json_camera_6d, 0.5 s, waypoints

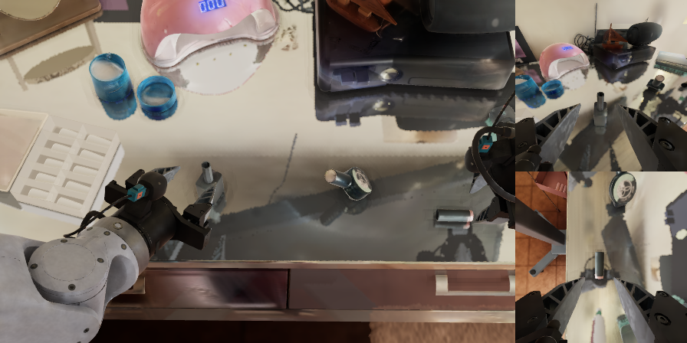R 292 43 911, -24 46 86, 4 -88 48, 43. L -84 16 899, 43 -46 77, 88 40 -25, 54. Camera 870, -2 -48 -88
{"right": {"position": [0.292, 0.043, 0.911], "rotation": [-0.971, -0.148, -0.188, 0.041, -0.877, 0.480], "gripper": 0.043}, "left": {"position": [-0.084, 0.016, 0.899], "rotation": [0.195, -0.788, -0.584, 0.880, 0.404, -0.252], "gripper": 0.054}}

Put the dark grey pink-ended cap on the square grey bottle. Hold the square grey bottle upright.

{"right": {"position": [0.283, 0.058, 0.936], "rotation": [-0.971, -0.144, -0.190, 0.035, -0.875, 0.482], "gripper": 0.042}, "left": {"position": [-0.068, 0.020, 0.957], "rotation": [0.202, -0.787, -0.582, 0.879, 0.408, -0.246], "gripper": 0.055}}
